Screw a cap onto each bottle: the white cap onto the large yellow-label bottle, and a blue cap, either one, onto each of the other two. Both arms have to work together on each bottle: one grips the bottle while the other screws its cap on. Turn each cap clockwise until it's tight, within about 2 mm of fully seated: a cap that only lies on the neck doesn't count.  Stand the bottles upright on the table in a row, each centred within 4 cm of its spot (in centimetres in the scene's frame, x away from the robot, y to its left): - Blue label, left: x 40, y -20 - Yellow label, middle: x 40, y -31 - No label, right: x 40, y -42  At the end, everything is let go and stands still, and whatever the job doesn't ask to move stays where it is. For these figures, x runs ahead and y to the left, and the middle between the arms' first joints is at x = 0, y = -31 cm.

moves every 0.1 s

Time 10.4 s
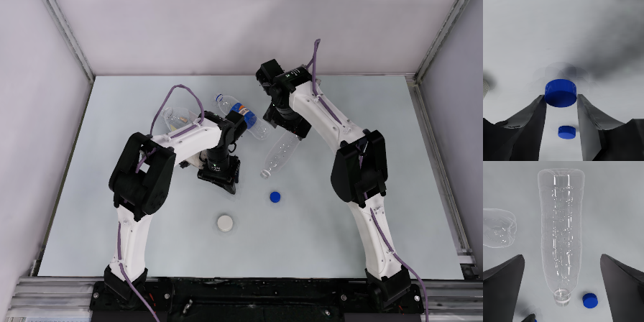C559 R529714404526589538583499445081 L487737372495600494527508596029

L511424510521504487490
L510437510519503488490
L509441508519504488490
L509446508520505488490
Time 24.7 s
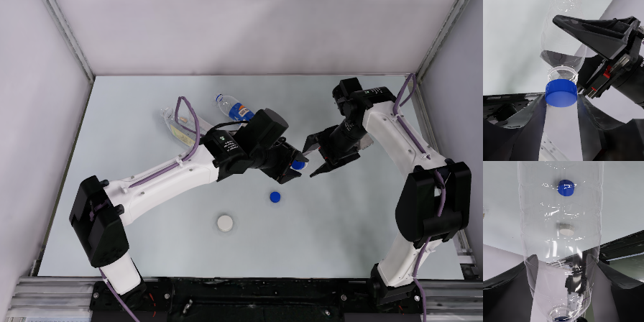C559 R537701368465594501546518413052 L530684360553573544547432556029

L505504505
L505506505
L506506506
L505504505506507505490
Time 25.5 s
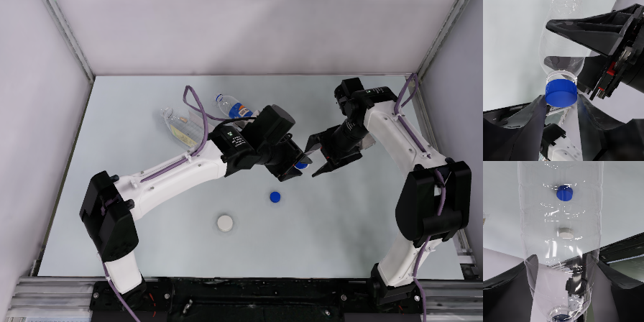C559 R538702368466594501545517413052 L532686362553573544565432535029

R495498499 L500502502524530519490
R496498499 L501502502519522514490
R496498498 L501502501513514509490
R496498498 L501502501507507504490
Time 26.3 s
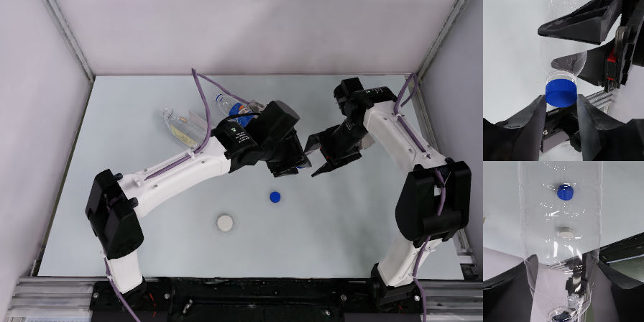C559 R538702368466594501546518413052 L532686361553572544578438507029

R498499499 L501502502
R498498499 L501502502
R498498499 L501502502
R498499499 L501502502
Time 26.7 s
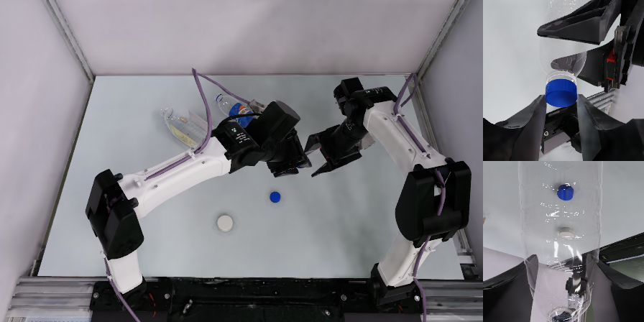C559 R538702368466594501546518413052 L532686362553572545579439506029

R498499499 L501502501
R498499499 L501502501
R498499499 L501502501
R498499499 L501502501508511507505
R498499499 L501502501517522514500
R498499499 L501502501524531520500
R499499498 L501502501528537524500
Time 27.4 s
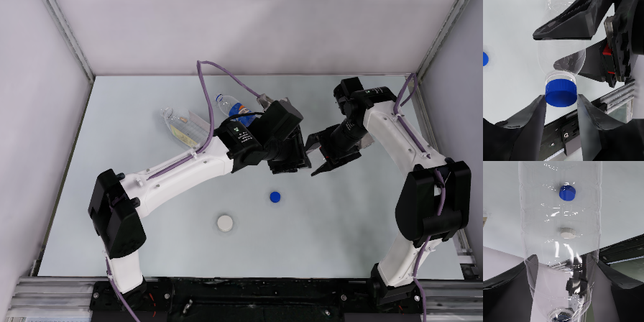C559 R537702369466594502546519413052 L532686362554571545583445489029

R499499497 L501502500530539526500
R499499497 L501502500531541527500
R499499497 L501502500531542527500
R499499497 L501502500531542527500
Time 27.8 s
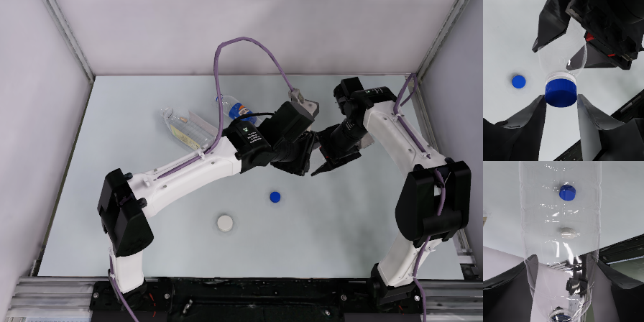C559 R537702369466594502546519413052 L533686362553571546581474447029

R499499497 L501501499531542527500
R499499497 L501501498530542527500
R500499498 L501500498530542527500
L501500499530543527500
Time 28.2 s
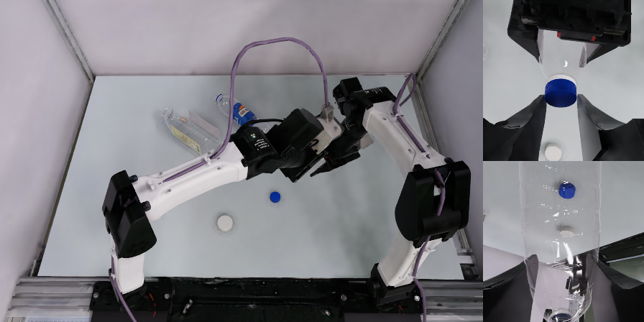C559 R537702368465594502546519413052 L532687362553570547552517416029

L501500499529543527500
R502500499 L502501498529543527500
R502500500 L502502498530543527500
R502500500 L502502498530544526500
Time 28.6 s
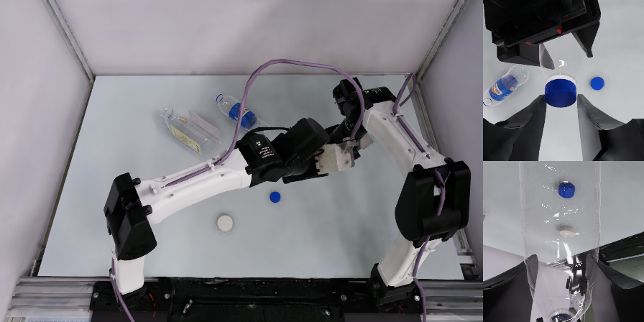C559 R537702368465594501546518413052 L532687361553571547516546413029

L502502498530544526500
L502501498529544527500
L502501497529544527500
L501502497530544528500
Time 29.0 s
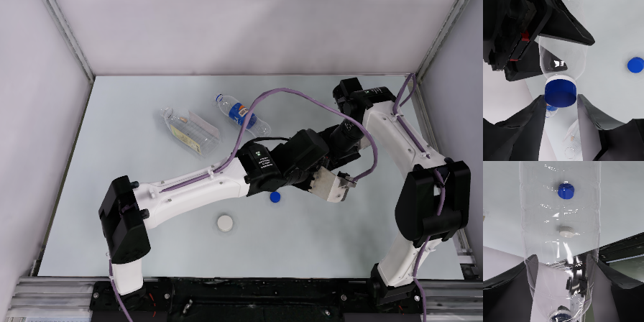C559 R537702368466594501546518413052 L532687362553571546471567431029

L499498495522534520500
L496495492514524514500
L496496491506515509500
L496496491503511506500
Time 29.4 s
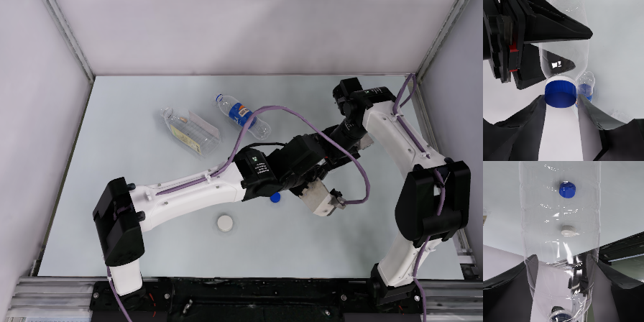C559 R537702368465594501545518412052 L532687362554570547448571453030

L496497491501508505500
R502500499 L496497491500507504500
L496497491499506503500
L496497491499506503500
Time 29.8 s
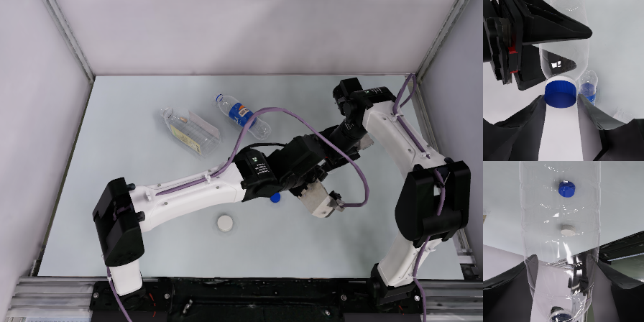C559 R537702368465593501545518412052 L532687362553571546445571455029

L496497492499505502500
R502501501 L497498492498504502500
R503501502 L497499493498503501500
R504502504502500498490 L498500495
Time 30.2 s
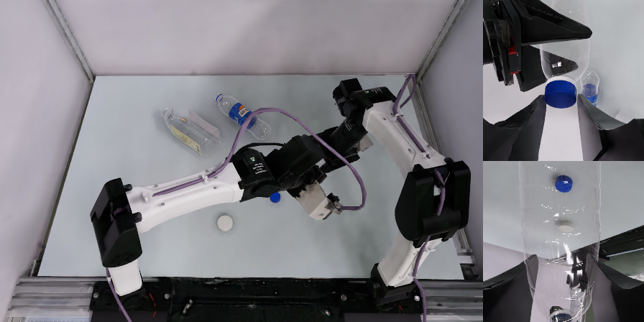C559 R536701367463593499545517412052 L532686361554571545443570457029

R504502505502501498490 L498500496
R504502506503501497490 L498500497
R504502507503501497490 L498500498
R503502507503501497490 L498500498
R504502507503501498490 L498500499
R504502507503501498490 L498500499
R503502506503501498490
R503502505502501498490
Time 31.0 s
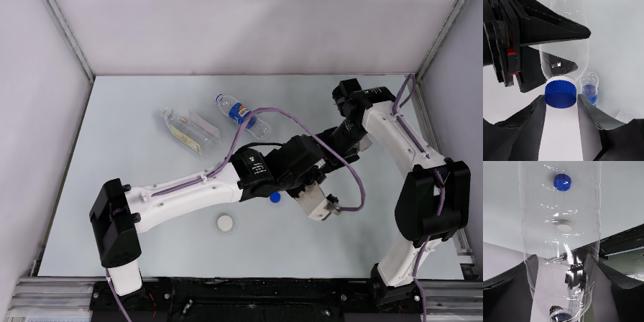C559 R536701366463593498546516413052 L531686360554572543442570458029

R502502505
R503501505
R502501504
R502501504
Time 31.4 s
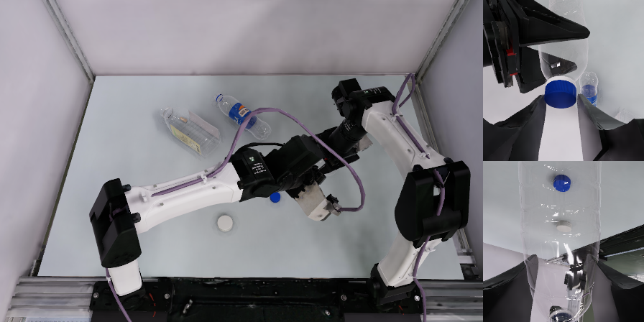C559 R536701366464593498547516413052 L531686360554572543442569457029

R502501504 L499500500500499500519
R502501504 L499499500500500500519
R501501504 L500499500500499500515
R498499498 L501497504
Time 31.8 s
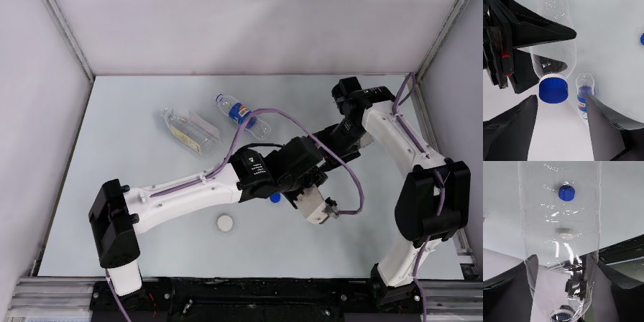C559 R537702369467594502547519414052 L530687358554574541440567457048

R498499495497501503490 L502497506502498498500
R497499494497500503490 L502496506502498498500
R498499494497500503490 L502496506502498498500
R497500494497500502490 L499492503502498498500
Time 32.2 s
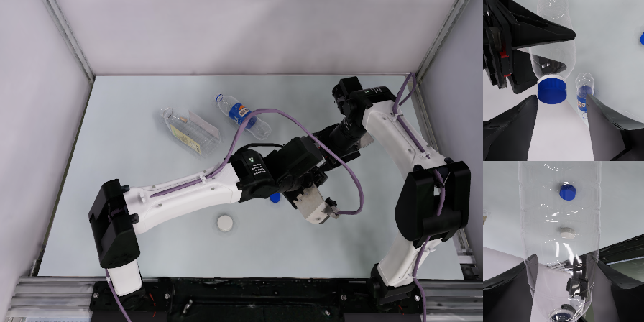C559 R537702369466594502546519413052 L530687358554574541440567457048

R498500495497500502490 L496488500502498498500
R499501496 L488478493
R500501496 L480468486
R499501499497501503490 L473462480
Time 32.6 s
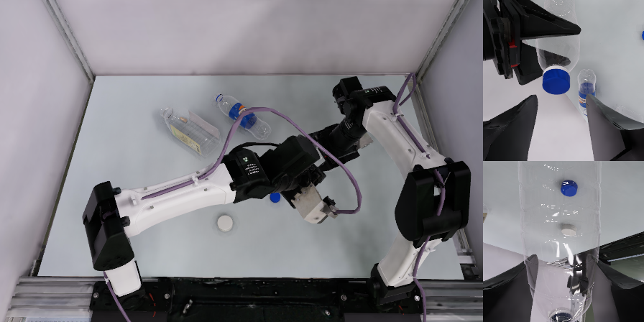C559 R536701368464593502546519413052 L528682356555572542442569457048

R498500502496503505490 L469461477
R498500503496503505490 L475472483
R495500508494505509490 L483486491488485494500
R493500513492506512490 L491499497477471486500
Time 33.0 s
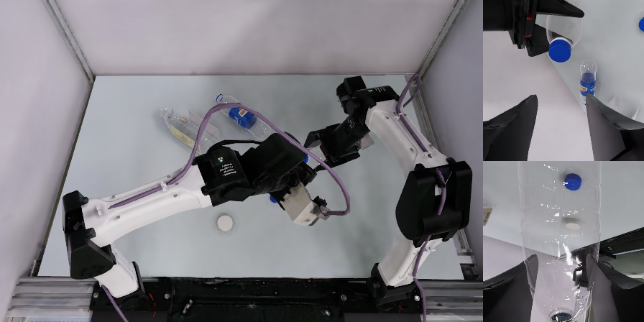C559 R536700369460591501542520412052 L522671351558570543445572457048

R490498519489508517490 L495506500467459479500
R488496524489510520490 L497512501461453475500
R486493526489510522490 L498518501458450474500
R484491526489510524490 L497518503456449473500
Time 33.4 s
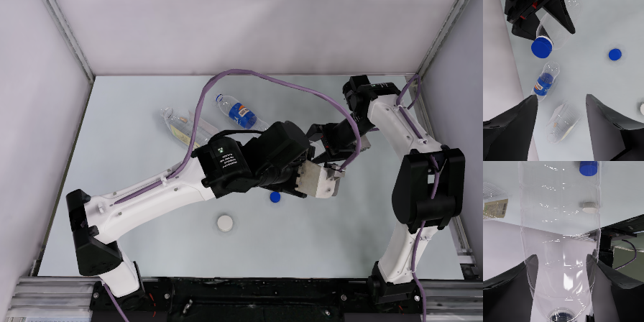C559 R534700375444582496529515406052 L522669350558568545492559420048

R484490530489511525490 L497516502456448472500
R484491531489511526490 L499514501456448470500
R485492532490511526490 L501514499455448470500
R486492532490511526490 L503513499455449469500
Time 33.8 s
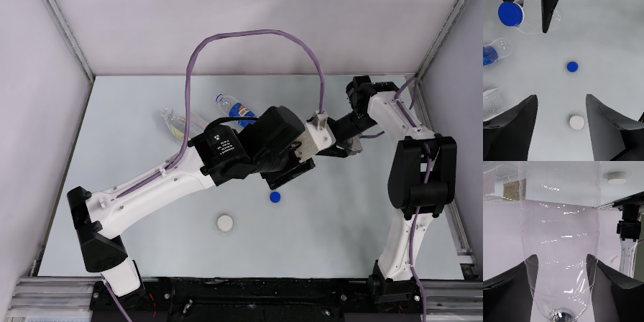C559 R532699382429570494517509402052 L521669351556568546540527412048

R487494531491510525490 L504511500456449469500
R489495530492509524490 L504511500456449469500
R491500527494508521490 L504510500456449469500
R493504524495506519490 L503510500456449468500
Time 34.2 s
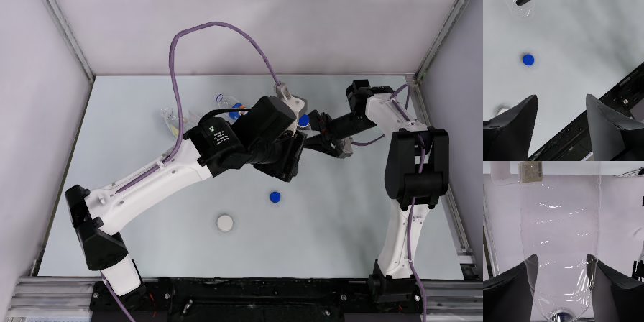C559 R529699390415552497505502400052 L522671352554571546581473447048

R495510517497504514490 L502507500468462477500
R496516509497502510490 L502501501480476484500
R497518504498501506490 L503496502490488490500
R498518502498501504490 L502498502495494494500
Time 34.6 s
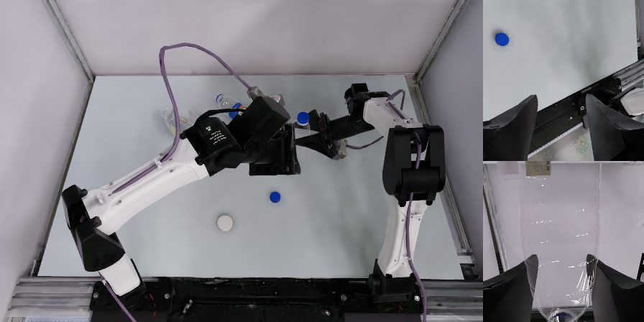C559 R529702393411546498502500400052 L522671351553572545585453476048

R498516502499500504490 L500500504497496497500
R498516502498500503490 L500501504499498498500
R498514501498500503490 L499502504
R498515500498500503490 L499502503
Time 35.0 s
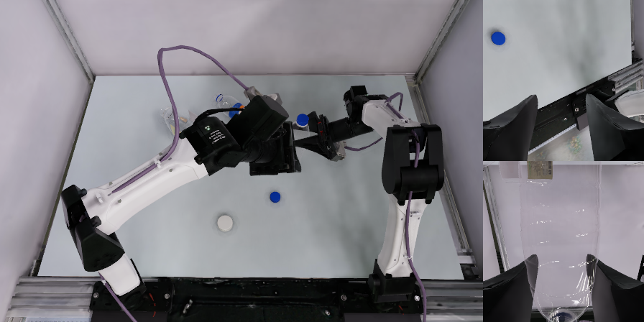C559 R529704394411546499502501400052 L522672352553572545584451479048

R498515499498500503490
R498514500498500503490
R498512500498500503490
R498510500498500503490
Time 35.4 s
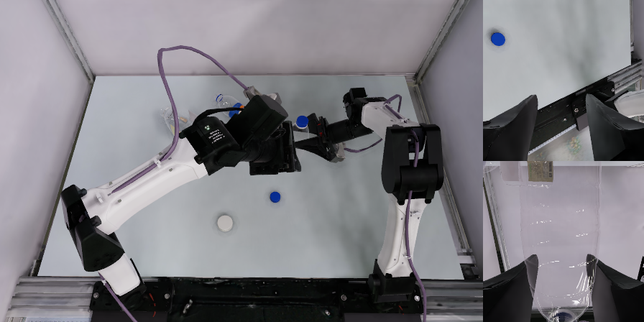C559 R529706394411546499501501400052 L522672352553572545584450479048

R498509499498499503490
R498509499498499502490
R499509499498499502490
R499509499
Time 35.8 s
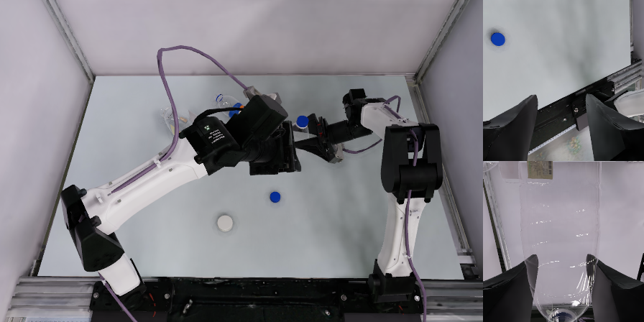C559 R529706394410543499501500400052 L522671352553572545584450479048

R499508499
R500508499
R500508498
R500508498
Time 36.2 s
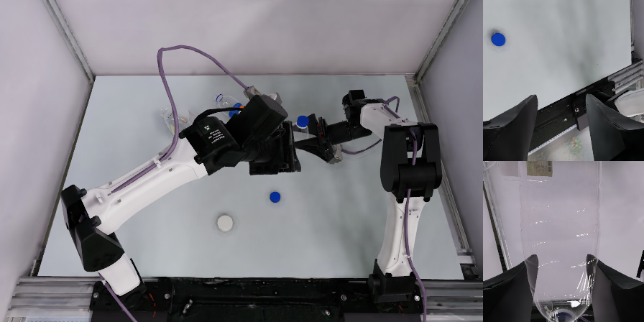C559 R528706394409541498502500400052 L522671352553572545584450479048

R501508499
R501507499
R500507499
R500507499
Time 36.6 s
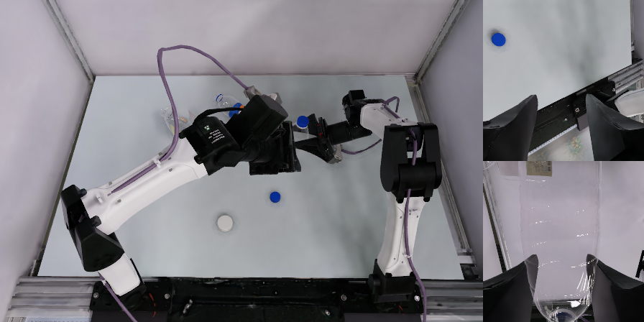C559 R528706394409541498502500400052 L522671352553572545584450479048

R500506499
R501506499
R501506499
R501506499
R501505499
R501505499
R501505499
R500505499
R500505499
R500505499
R501505500499501498529
R501505500498501498529
R501505500499501498528
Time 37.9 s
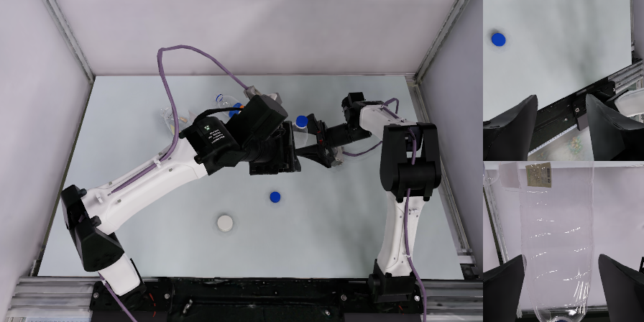C559 R529709393411545498502499400077 L522671352553572545584450479048

R499494501
R498481503503500505500
R497478503503500506500
R497478503503500506500
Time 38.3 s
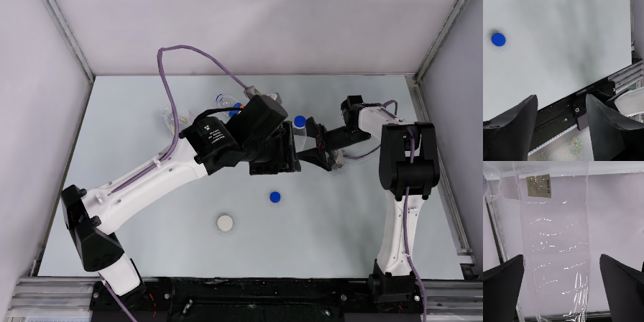C559 R529713393412547497502496400080 L522671352553572545584450479048

R506475503503500505500 L498500503499498501540
R516473503503500505500 L497500506499497501540
R528470503503500503500 L494500512499495502533
R539471501502500502500 L492499518498494502505
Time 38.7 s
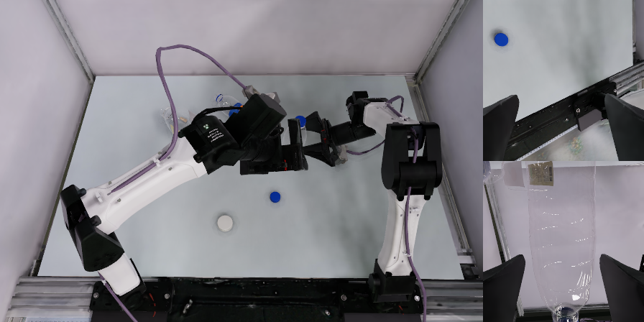C559 R533707395411545499501499400080 L521672353552572545585451480089

R543471498 L491499522498492502500
R542471494 L491500526498491502500
R529481491496497501500 L494505520497493503500
R517480490498495500500 L492508523496492504500
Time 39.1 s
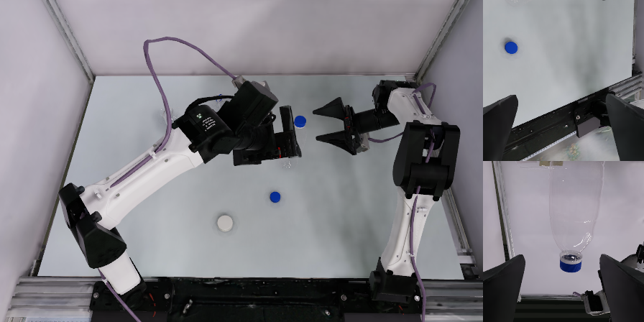C559 R545696397410544503499505400080 L517670359549573548586451486090

R507476490500493498500 L490507526496490505500
R496468491506490495500 L486507532496488505500
R488465491511488492500 L483508536496487505500
R489480489507490492500 L486509526497490505500
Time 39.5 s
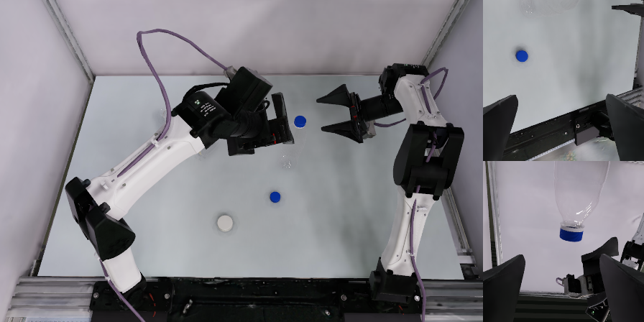C559 R546686397411545503504514401080 L514670367544575550588453494090

R479488484508488491500 L484510527496489505500
R473490481510487489500 L483510528496489505500
R466489479516485487500 L479510535496486505500
R462486477520483485500 L474514540496485506500
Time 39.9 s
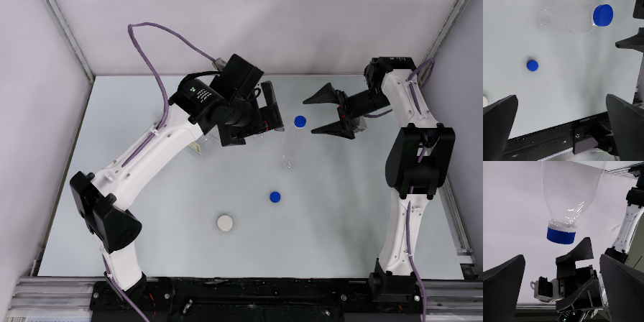C559 R536683392415553495519522404080 L507671376536577553589455505090

R463489476523482485500 L473517539495484507500
R466495479524483484500 L472517538495485507500
R470499481523484483500 L471518537495484507500
R472499482523484483500 L469520536494484507500
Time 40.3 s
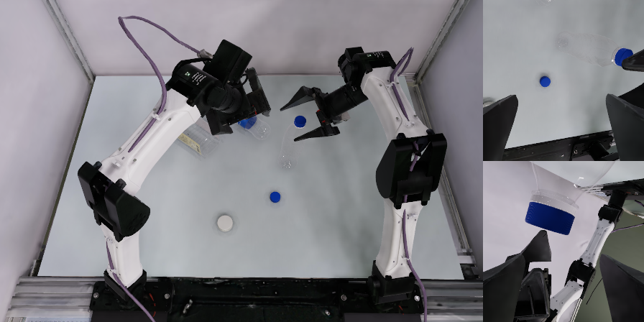C559 R524680385422562491537534413080 L500674386527580554590459517090

R470496482523484483500 L468522535494484507500
R469492483524484483500 L468523535494485507500
R480493490520489487500 L477519524495489506500
R478496491517490488500 L480518520496490505500
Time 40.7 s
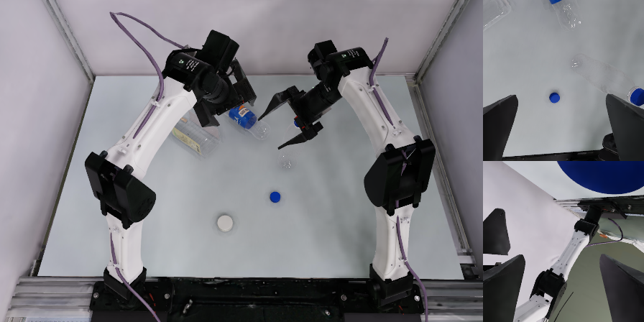C559 R512678377432573490555542428080 L491678396516583553588463530090

R476501493515491489500 L482516517496491505500
R468503493516490488500 L480517520496490505500
R473505494512492490500 L482516518497491505500
R472515493510492489500 L480519518496490505500
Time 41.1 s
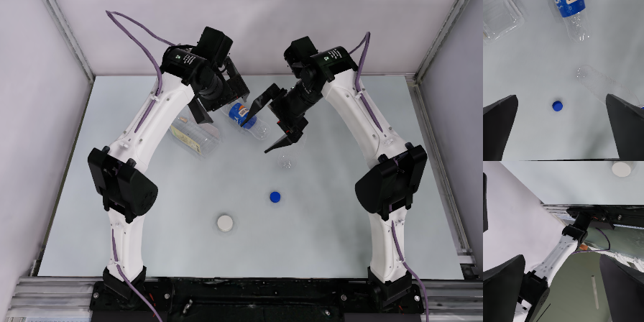C559 R502675371438579494566548442080 L485681401511584553587466537090

R474524495508493488500 L480519516496490505500
R470530495509493486500 L478521519495490505500
R476525498508494489500 L481519516496491505500
R476526495509492489500 L479521517496491505500
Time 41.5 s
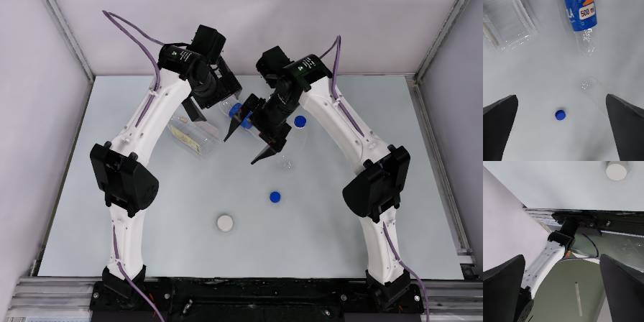C559 R494679366446584492575544450080 L481684405506586551585468543090

R479529495510492489500 L477521517495490506500
R480530497511492488500 L477521517495490506500
R479537492512488486500 L472526520495488506500
R480543488512486485500 L469529518494488507500
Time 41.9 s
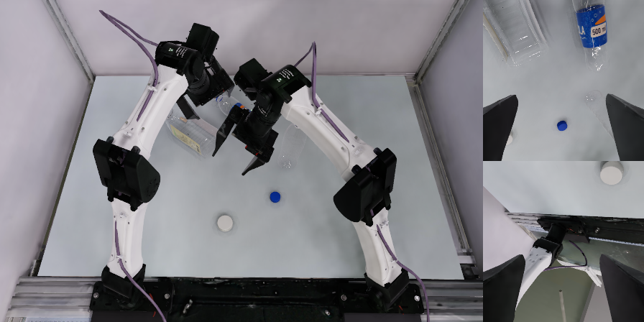C559 R488684360453588492582540459080 L475688410500587549582472549090

R486538494511488487500 L474524514495489506500
R491541494511487486500 L472526516494489506500
R495547493510485484500 L470528516494489507500
R498545497509488485500 L475523513495490506500
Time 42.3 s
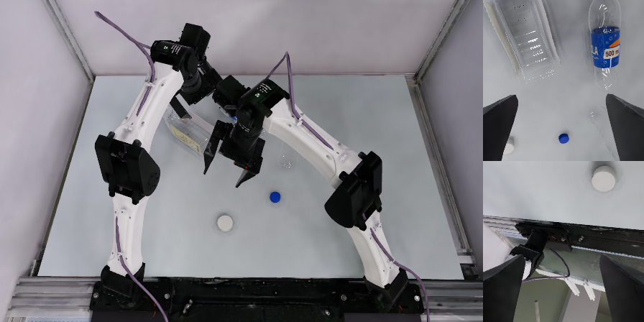C559 R483691354462592493590535473080 L468693415494588546579475557090

R500550494508486483500 L471526513494489506500
R502551491508484482500 L470526513494489506500
R504543496508487485500 L476522511495491506500
R505545495507486484500 L474524509495490506500
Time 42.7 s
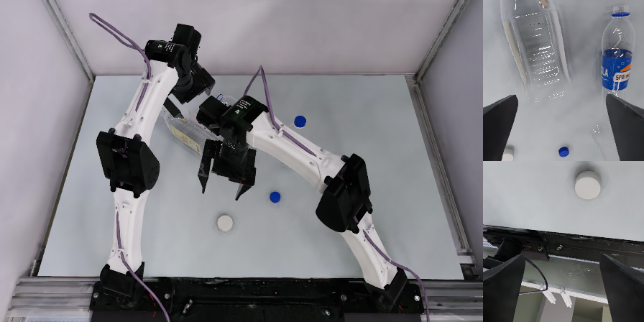C559 R482702348476597492597523488080 L460699419487590542574480564090

R507542497507487484500 L475524506495491506500
R507541498507487485500 L476521507495491506500
R508536500506490487500 L480520506495492505500
R509533499506490488500 L482522505495493505500
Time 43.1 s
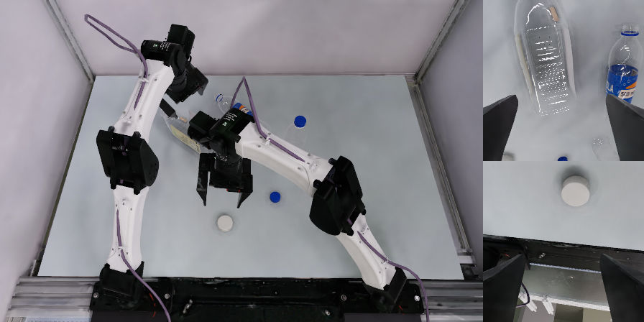C559 R482709345485599493599515497080 L455701422484590541571482568090

R508529501506491489500 L484521502495494505500
R508528502506492489500 L485517501496494505500
R507527502505493490500 L485518501495494505500
R507527502504493490500 L485519501495494505500
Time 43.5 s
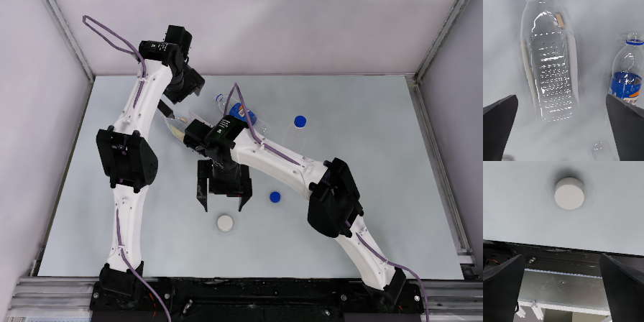C559 R483713343490599495599510504080 L452703423481590539569484571090

R508527503504493490500 L486520501495495505500
R508526503504493490500 L486518501495495505500
R508525502504494490500 L487515501496495505500
R507522503504495491500 L489515500496495504500
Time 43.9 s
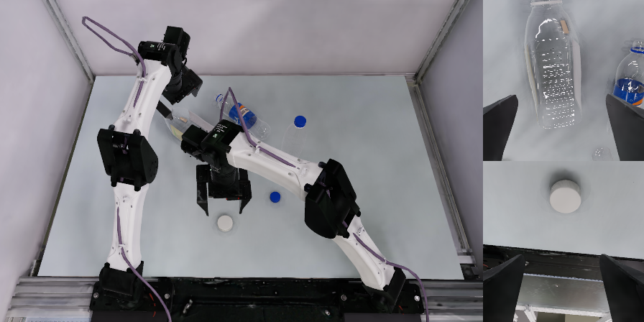C559 R483716342494600495599506508080 L450705424480590537568485572090

R507520504504496492500 L491514499496496504500
R508518505503496493500 L492512498496496504500
R508517505503497493500 L493512498496497504500
R507516505503497493500 L493512498496497504500
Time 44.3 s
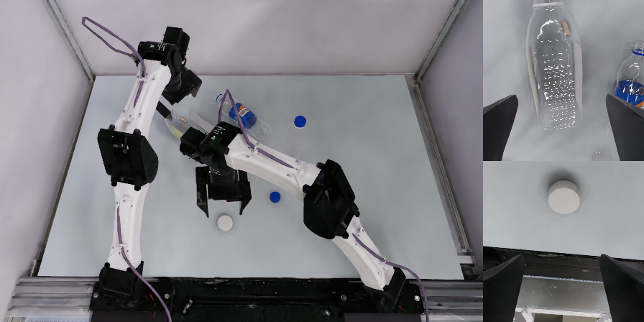C559 R483717342495600496599505509080 L449705424479591537567486573090

R507516506503497494500 L493512498497497504500
R506515505503498494500 L494511498497497503500
R504510503502498496500 L495507499498498502500
R502504502 L497505498
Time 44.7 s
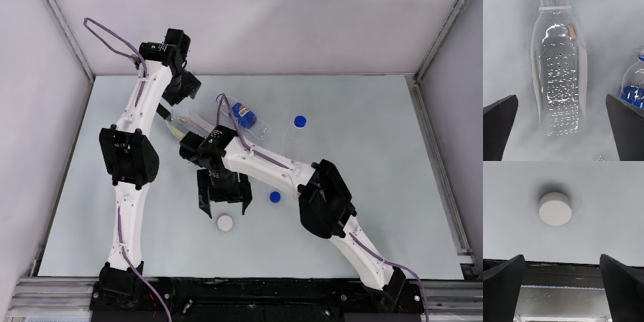C559 R485721343500600498599500511080 L448707424476591535566489574090

L498504499
R500498500
R500498500 L501498500
R500498499 L501497501
R499498499 L501497501
R499498499 L501497501
R499497499 L501497501
R499497499 L501497501
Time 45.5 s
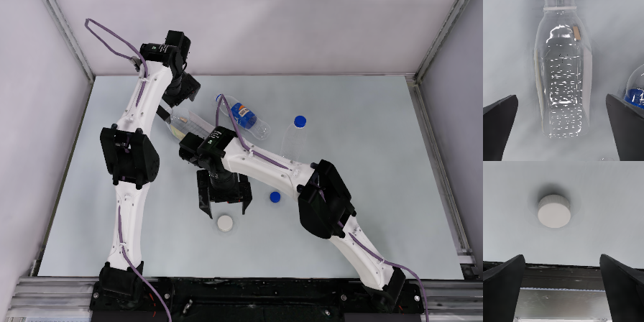C559 R485721343501600499599499512080 L448709423475591533565491575090

R499497499 L501498501
R499497500
R499497500
R499497500
R500507498 L507512495496500495500
R500516496 L513525490492499491500
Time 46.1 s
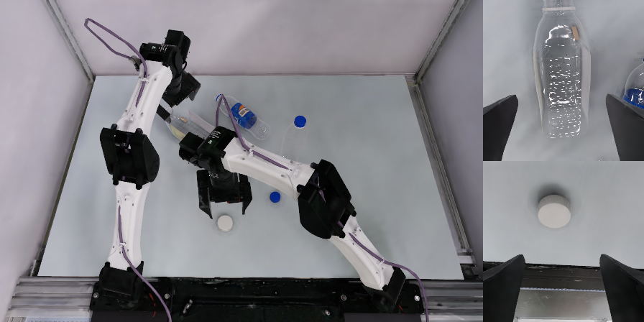C559 R485722343501600499599499512080 L448709423476591533565491575090

R498525495 L519537486489499486500
R495526495 L523543485487499483500
R489523498502501504500 L526541489488500481500
R488522499502501504500 L527535493491500481500
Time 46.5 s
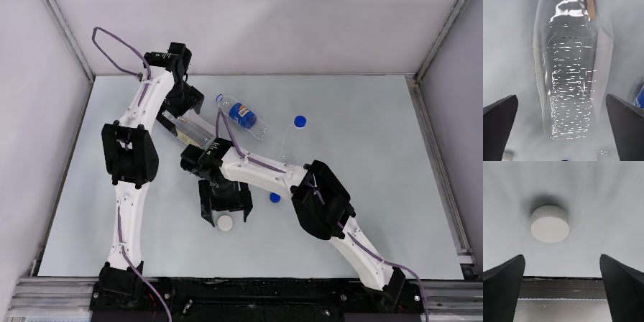C559 R486730341503600498599497513080 L452720418487597521564492577090

R491517501501501503500 L522530495493501485500
R493516501501502503500 L520533493491501487500
R495518501 L519530494492501488500
R498520500 L517528494492501489500
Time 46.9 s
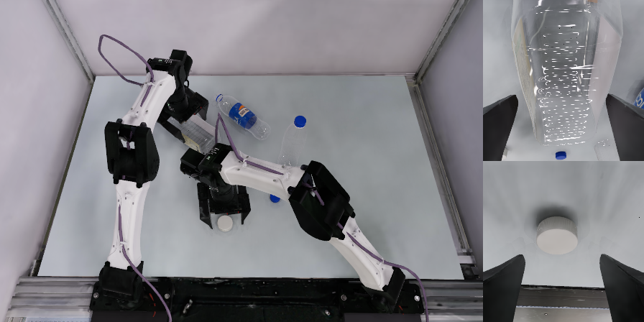C559 R484734341501600499599499513080 L457727417497599515563491577090

R498517500 L515525494493501490500
R497516501 L512521495494501492500
R497516500 L510520496495500494500
R497516500 L508520497496500495500
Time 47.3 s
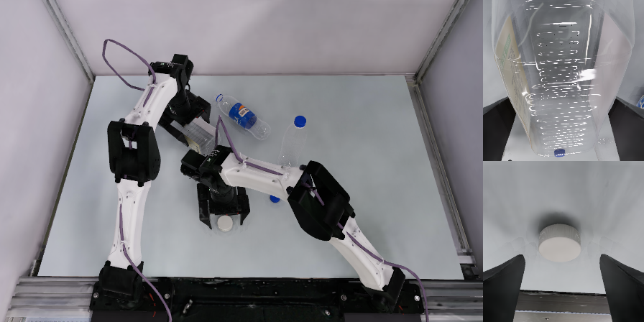C559 R483736342499600500599501513080 L459731416501599511563491577090

R498518499 L508519497496500495500
R499519499 L507519497497500495500
R499519499 L507519497496500496500
R500516499 L506517496496500496500
